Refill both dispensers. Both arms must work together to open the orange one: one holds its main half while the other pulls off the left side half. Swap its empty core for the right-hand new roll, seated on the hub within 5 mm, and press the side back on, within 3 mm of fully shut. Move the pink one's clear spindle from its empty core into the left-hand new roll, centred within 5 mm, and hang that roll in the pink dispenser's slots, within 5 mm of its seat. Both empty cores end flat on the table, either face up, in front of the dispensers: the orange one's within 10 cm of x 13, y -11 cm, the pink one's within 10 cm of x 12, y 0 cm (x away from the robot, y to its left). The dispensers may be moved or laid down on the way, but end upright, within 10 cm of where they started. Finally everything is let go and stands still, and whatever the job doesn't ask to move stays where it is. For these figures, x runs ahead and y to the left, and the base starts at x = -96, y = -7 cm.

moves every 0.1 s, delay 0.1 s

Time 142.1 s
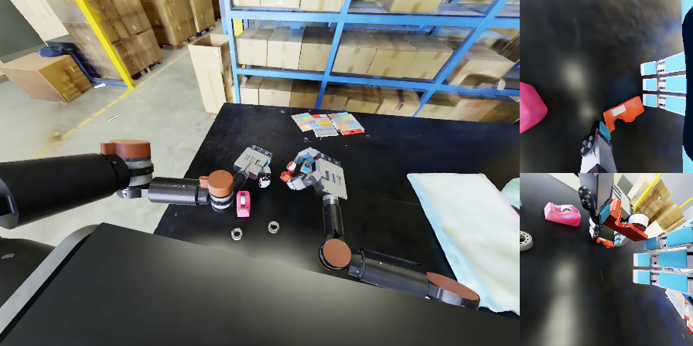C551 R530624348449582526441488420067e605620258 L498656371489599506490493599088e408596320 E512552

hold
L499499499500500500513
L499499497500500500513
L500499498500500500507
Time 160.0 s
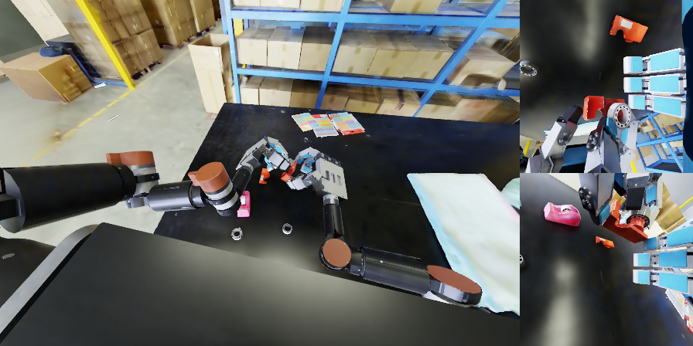C551 R530624348449582526441488420067e607617261 L521619359575564481485543589028e413602314 E512552

hold
hold
hold
L501500499500500498500
L502500499500499497500
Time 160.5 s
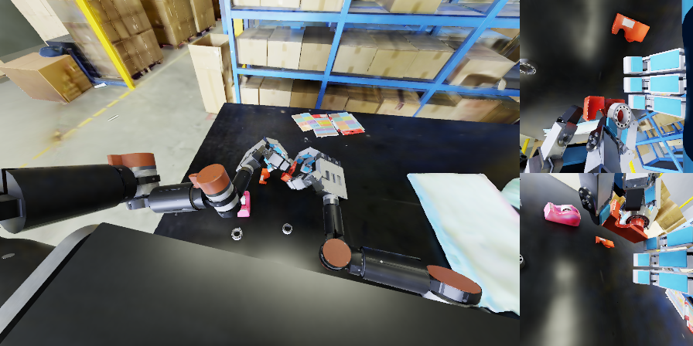C551 R530624348449582526441488420067e607617261 L521620359576563482485544589028e414603314 E512552

L503502498500499497500
L504502498499499496500
L503502498
L502501499
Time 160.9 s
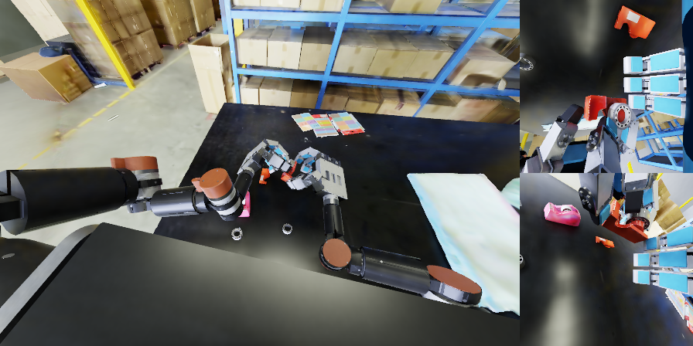C551 R530624348449582526441488420067e607617261 L522620358579559482486545588028e415604312 E512552

L501500500500500500520
L501500500500500500520
L500499500500500499507
hold
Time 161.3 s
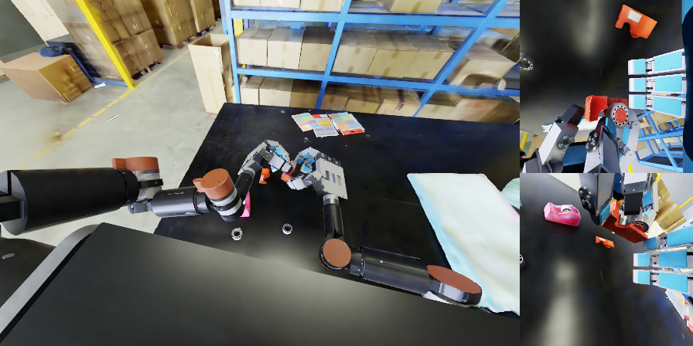C551 R530624348449582526441488420067e607617261 L523621358578560482486545588041e415604312 E512552

hold
hold
L501499498500500500511
L501499497500500500511
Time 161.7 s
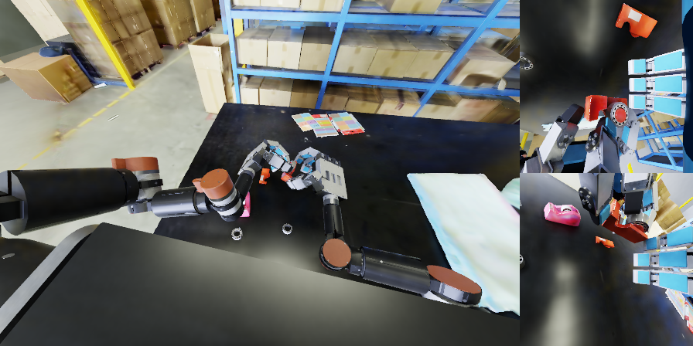C551 R530624348449582526441488420067e607617261 L523620358579559483486545588044e415604312 E512552

L500499498500500500505
hold
hold
hold
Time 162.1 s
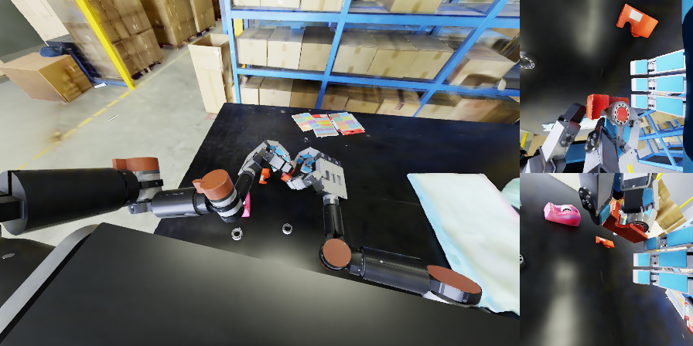C551 R530624348449582526441488420067e607617261 L523620357579559483486545588050e414604312 E512552

L491495503
L481490506
L473493511503501506507
L469497514505502512507
L476506513507504517513
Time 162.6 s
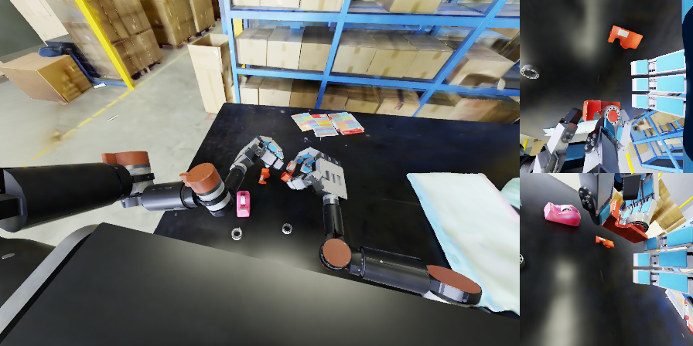C551 R530624348449582526441488420067e607617261 L514618360574565483484542589053e408602316 E512552

L485515510509506521511
L488518509508505521514
L489518509508505521511
L489517508508506522514
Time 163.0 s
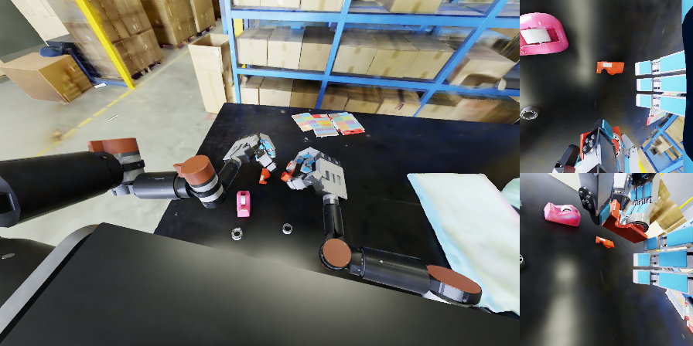C551 R530624348449582526441488420067e607617261 L506625365548587487481525595070e403595322 E512552

L489518508508506522511
L489518508509505521514
L489518508509505522511
L490520507508506522514e504501498
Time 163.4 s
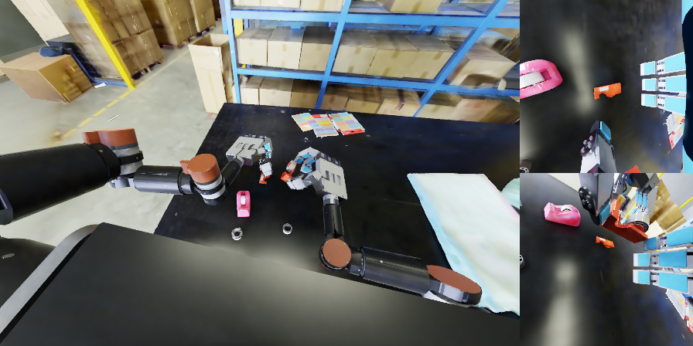C551 R530624348449582526441488420067e607617261 L501634368514599497484505599088e404589325 E512552

L490522507508506521511e504507496
L494524504504503512506
L499522501501501503500
L499513500
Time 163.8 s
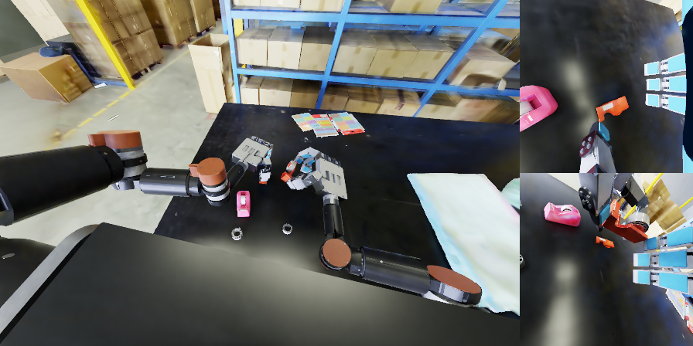C551 R530624348449582526441488420067e607617261 L498645371489599506491493599099e406591323 E512552

L500503499
hold
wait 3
L498509500
L497518500499499501500
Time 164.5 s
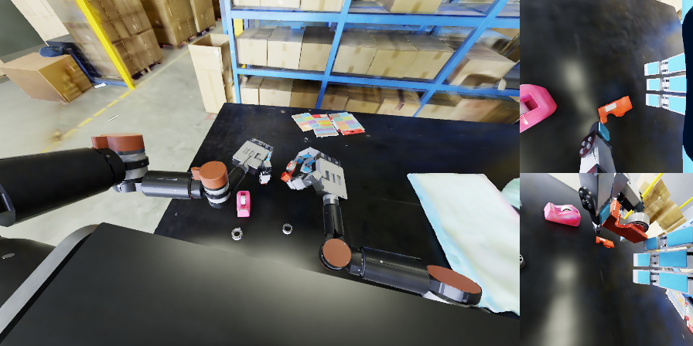C551 R530624348449582526441488420067e607617261 L498647371489599506491493599099e406593322 E512552

L498519499
L500516499
L500512500
L500509500
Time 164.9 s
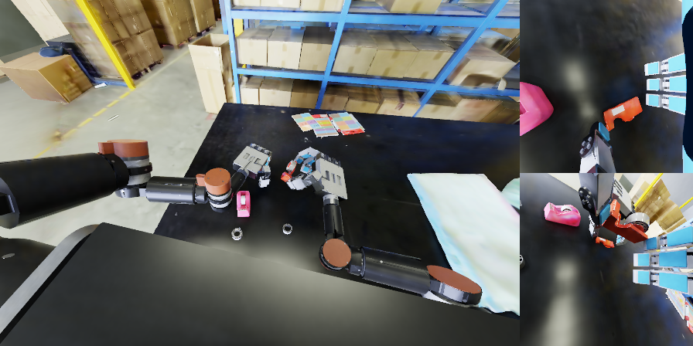C551 R530624348449582526441488420067e607617261 L497654371488599505490494599099e407596320 E512552

L500505500500500500493
L500502501500500500493e498506497
L500501502500500500490e498505497
L500501501500500500492
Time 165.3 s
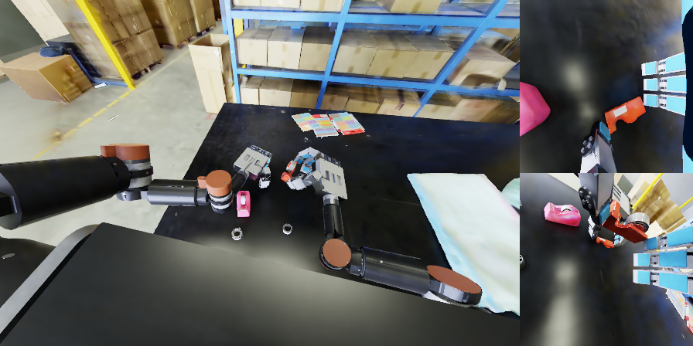C551 R530624348449582526441488420067e607617261 L497656371488599505490494599089e407598319 E512552

L500500500500500500486
L500500500500500500487
hold
hold
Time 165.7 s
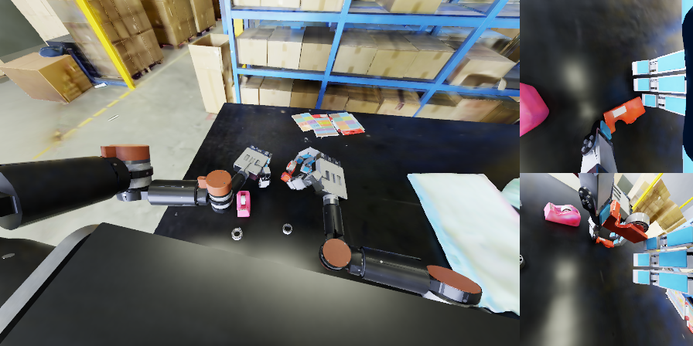C551 R530624348449582526441488420067e607617261 L497656371488599505490494599071e407598319 E512552

hold
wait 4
L500491500
L500483500
L501471500499500497500
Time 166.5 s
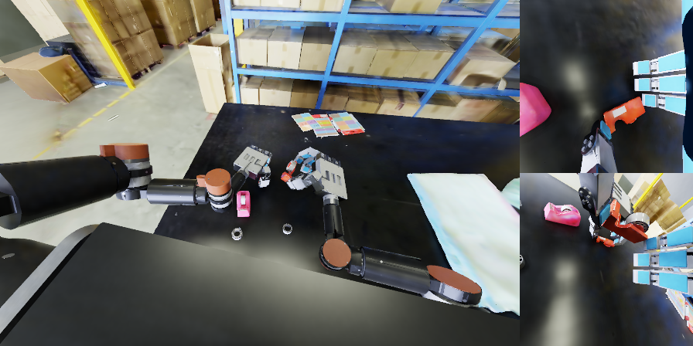C551 R530624348449582526441488420067e607617261 L497654371488599505490494599071e406597320 E512552

L501462499499501494500
L502463496497502486500
L503468492494502480500
L502475492494503479500
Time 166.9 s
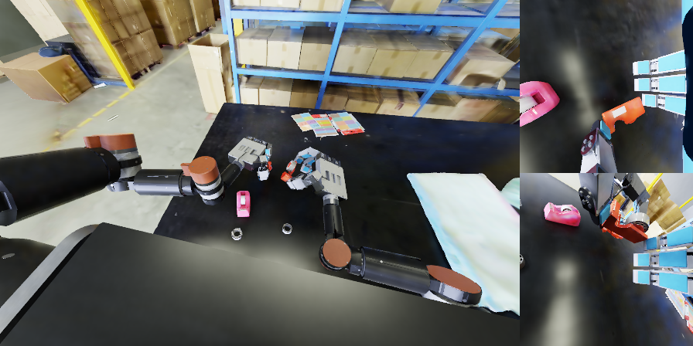C551 R530624348449582526441488420067e607617261 L499637368509600499492501600071e398594323 E512552

L503480492495503478500e473514495
L502483492495502479500e477516492
L502484491494502479500
L502484491494503479500
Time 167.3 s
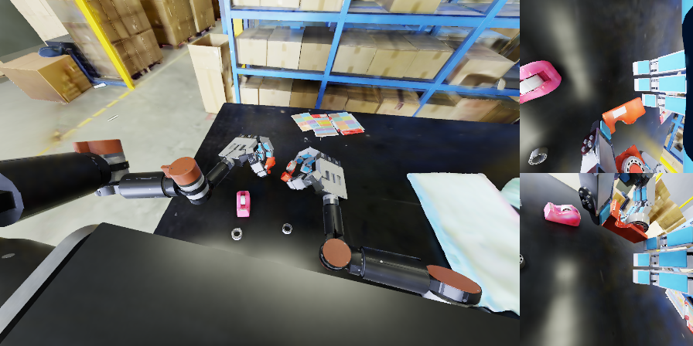C551 R530624348449582526441488420067e607617261 L500628364542590490499512599071e388599321 E512552

L503485491494503479500
L503485491494502479500
L503484491494502478500
L503485491494503480500e496512489
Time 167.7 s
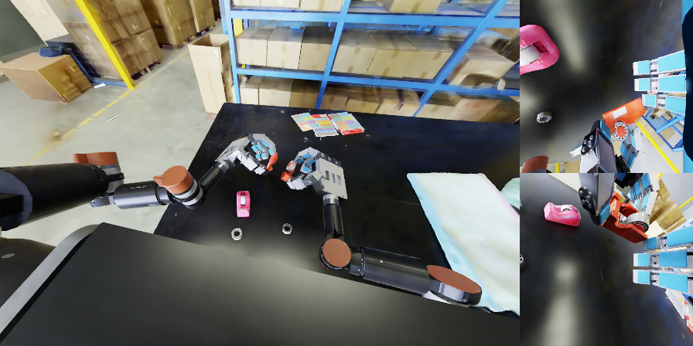C551 R530624348449582526441488420067e607617261 L502621361567572481508519598072e383605316 E512552

L502487491495503481500e499510491
L501493496498501490500
hold
hold
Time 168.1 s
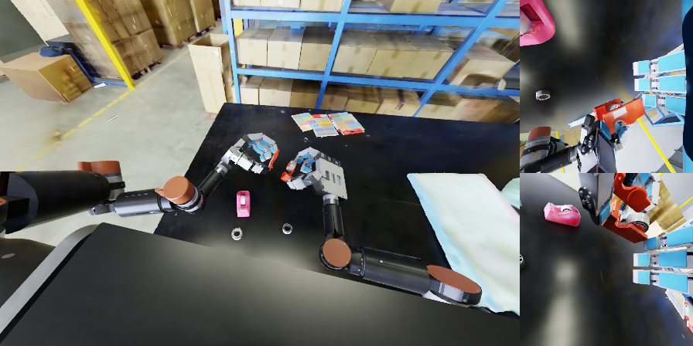C551 R530624348449582526441488420067e607617261 L503617358580555475515522596071e383610312 E512552

hold
L509505497499499499500
L517510494
L519511493499500498500
L518510493
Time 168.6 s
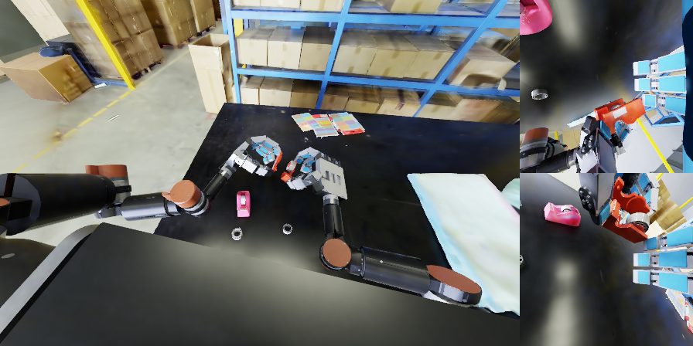C551 R530624348449582526441488420067e607617261 L509620356581553475515523596072e388613310 E512552

L514508494
L511505496
L507503497
L503501498
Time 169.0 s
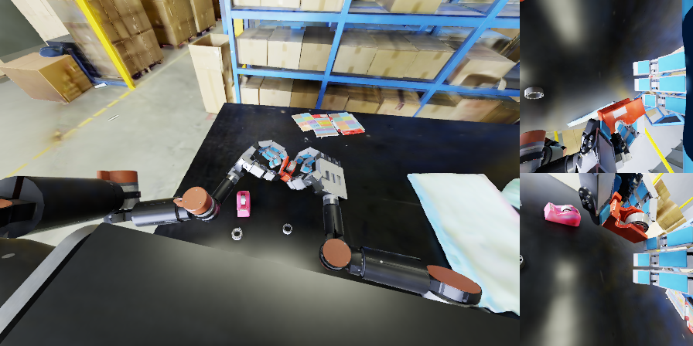C551 R530624348449582526441488420067e607617261 L513623355581553475515523596072e393615307 E512552

L502501499
L502501499
hold
hold
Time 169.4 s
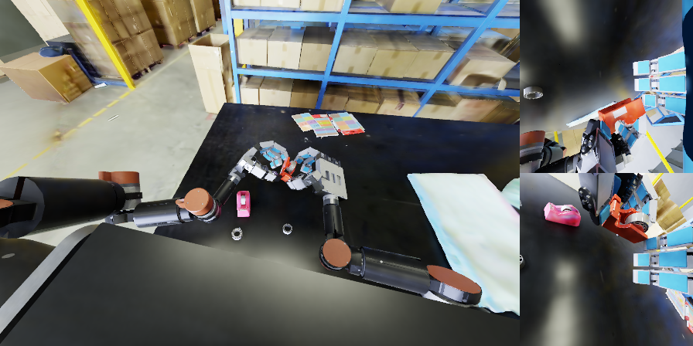C551 R530624348449582526441488420067e607617261 L514623354581553475514523596071e395615307 E512552

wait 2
L501501500
L502501499
hold
L502501499
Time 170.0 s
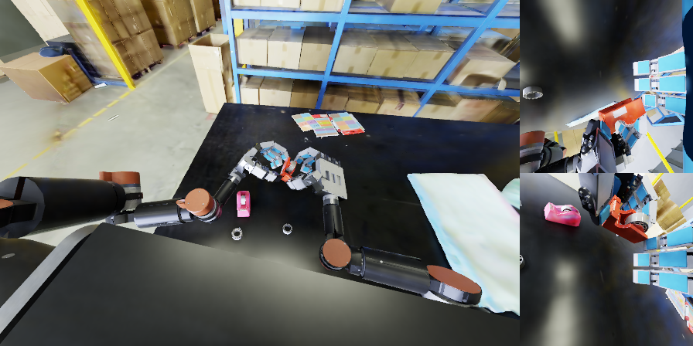C551 R530624348449582526441488420067e607617261 L515623354581553475515523596071e395615307 E512552

L502501499
hold
L502501500
L502501499
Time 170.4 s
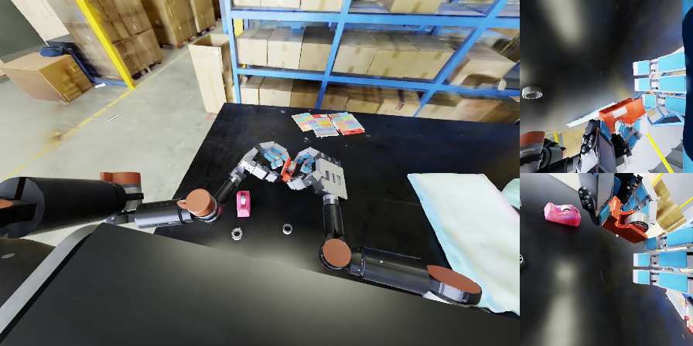C551 R530624348449582526441489420067e607617261 L515624354581553475514523596071e395616307 E512552

L500500500
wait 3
L500500500500500500525
L499499500500500500525
L499499499500500500519
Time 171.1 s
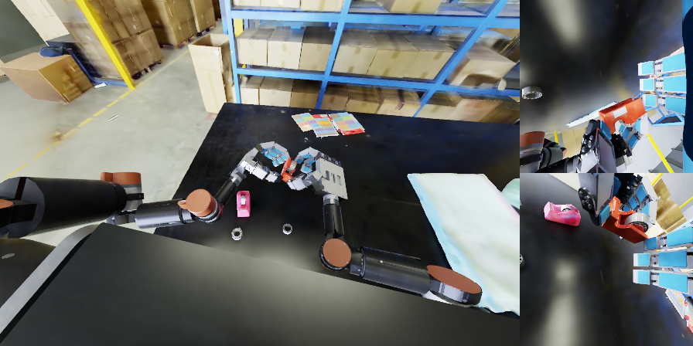C551 R530624348449582526441488420067e607617261 L515624354581553475515523596085e395615307 E512552

L499500497500500500512
L487494502500500500506
L476488508
L469486509502505504500
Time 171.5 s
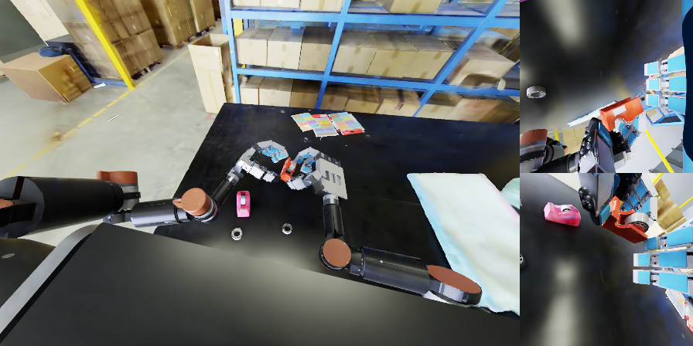C551 R530624348449582526441488420067e607617261 L511622354581552475515523596098e391614308 E512552

Re502496505 L464485508504510508500
R499509501498496493500e509492510 L474491503506514512493
R498518503497491485500 L486497497507517515493
R499521504497489483500 L488498496509517515494
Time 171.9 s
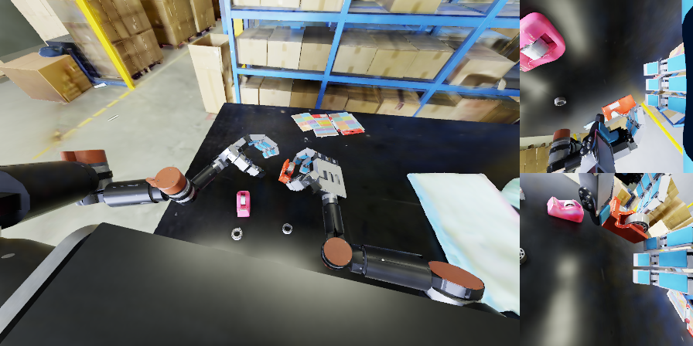C551 R529627349455586522444492418067e609615263 L500618355567565465529521593094e374600318 E512552

R499522504496489483500 L489500496510516514500
R499526504496490484500 L490501495511516514492
R498530503497490484500 L490502494513516514500
R500530502498494490500 L490502495514516513496
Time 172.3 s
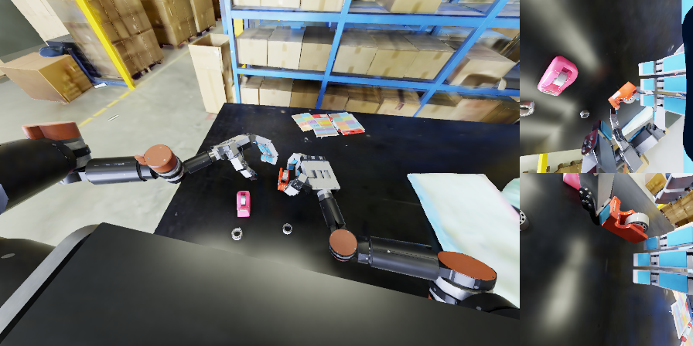C551 R528641350479597510460501408067e613611268 L495620351536586463551514585078e368583325 E512552

R501527502499498495500 L490504494514515512495
R501524501499499497500 L491505493515515511493
R501519500 L491505492515516510494
R501514500 L491506493515516509494
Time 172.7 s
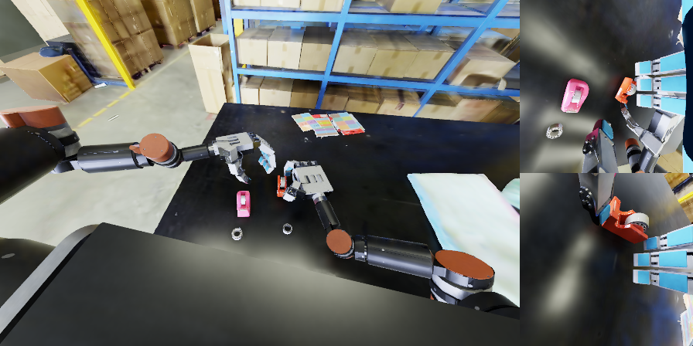C551 R528650350483598508462501407067e613611268 L491622348515596476567508574067e368576327 E512552

R501510500 L492507493516516509494
R501505500500500500528 L492507492515516508493
R501501500500500500528 L492506491515517507494
R500499499500500500518 L493507491515518506493
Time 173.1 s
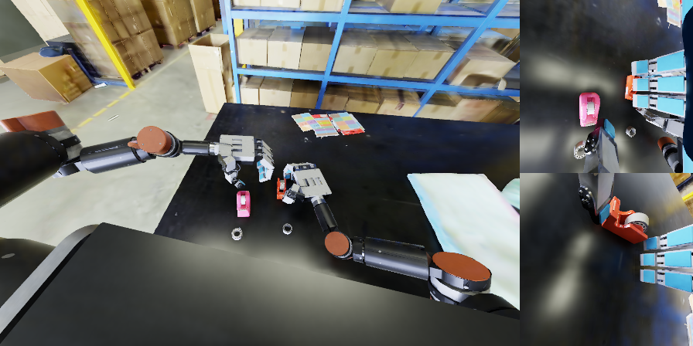C551 R528653350483598508463501407084e612612267 L487626344497600500584503555053e369580327 E512552

R500497498500501500511 L493507491514518506494
R501498499500501500505 L493507491513518506494
L493507492513519506495e514507501
L493507491512519506493e516507501
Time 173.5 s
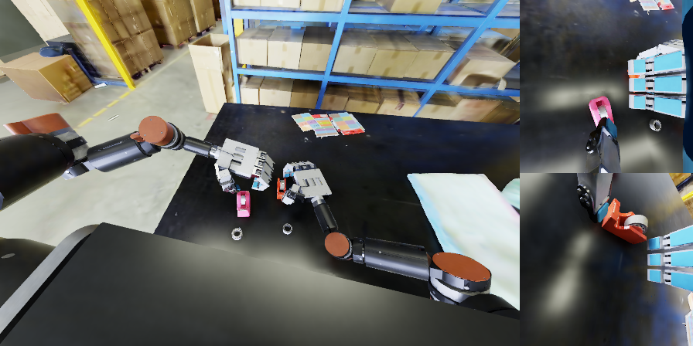C551 R528653350484598508462502407098e612612267 L483630340490597524596503528038e373582327 E512552

L494508491512518506494
L497504495507510503500
hold
hold
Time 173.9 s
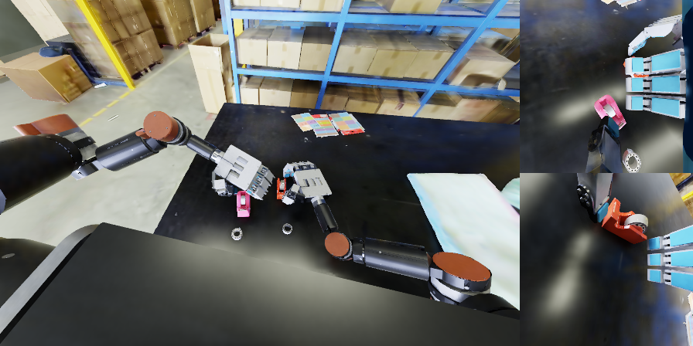C551 R528653350484598508462502407098e612612267 L481632337490592539599507509028e378583328 E512552

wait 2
R500486500 L500506501
R501473500 L500513501499500501500
R515469502 L500514500
R530468503 L501512500e503515495
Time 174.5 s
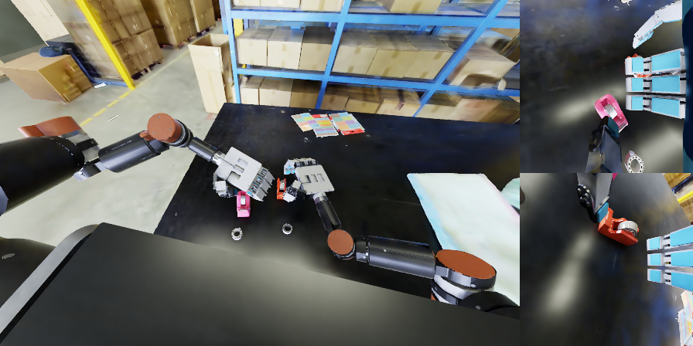C551 R531644350484598508462502407098e618610268 L481637338490592538599507509028e379585327 E512552

R543475505 L500506500e502513495
R549481505
R549484505
R546486504e537497484
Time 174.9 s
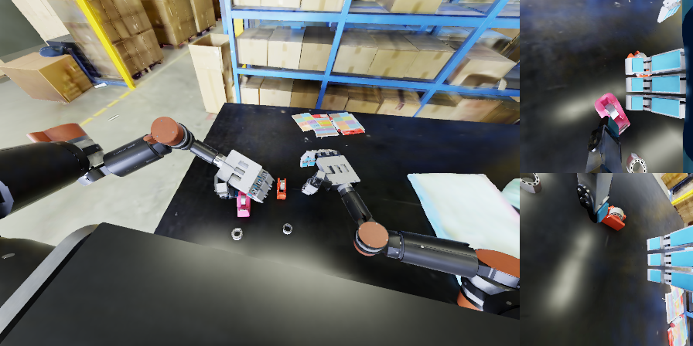C551 R547635351483598508462501407099e632607267 L481638338490592538599508509028e380588326 E512552

R536489504e528500484
R528492503
R514495501 Le501507497
R504499501 Le501507497
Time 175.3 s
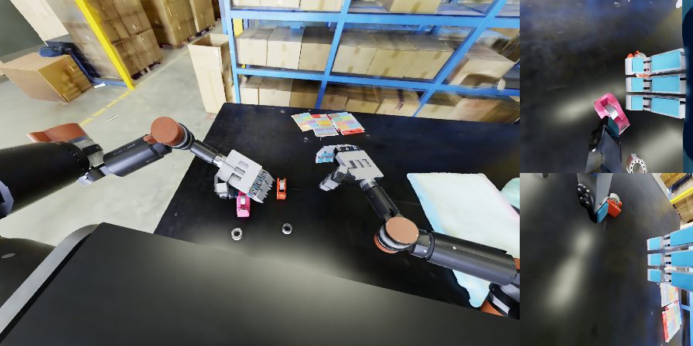C551 R561631352484598508462501407099e643605262 L481638338490592538599508509028e380588326 E512552

hold
hold
hold
hold
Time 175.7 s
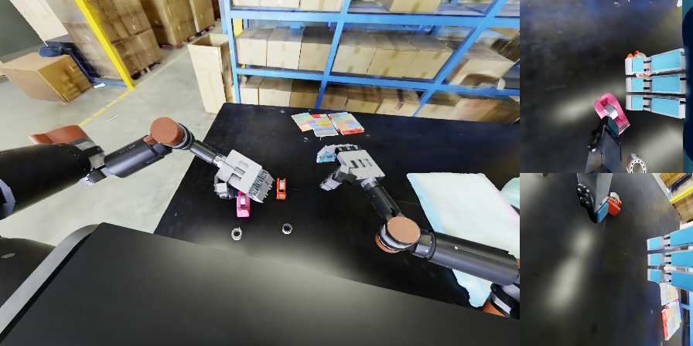C551 R562631353484598508462501408099e644605262 L481638338490592538599508509028e380589326 E512552

hold
hold
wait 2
L501509500
L501518500500499499500
